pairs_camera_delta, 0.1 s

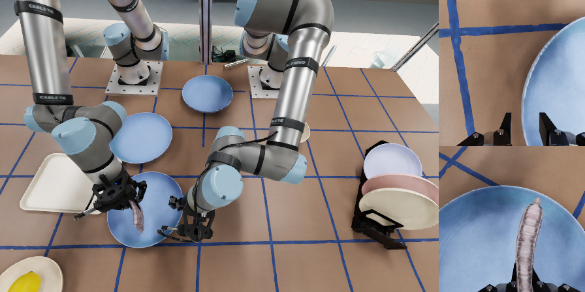R -267 199 592, 15 75 64, -85 43 -31, 6. L -117 210 615, -42 43 80, -91 -27 -32, 31. Camera 707, 6 -50 -87

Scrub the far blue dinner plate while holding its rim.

R: position x=+0 y=+4 z=+9 rotation rx=+0.2 ry=+0.0 rz=+0.0 grip=-6 | L: position x=-3 y=+4 z=+10 rotation rx=+0.2 ry=+0.0 rz=+0.0 grip=+1
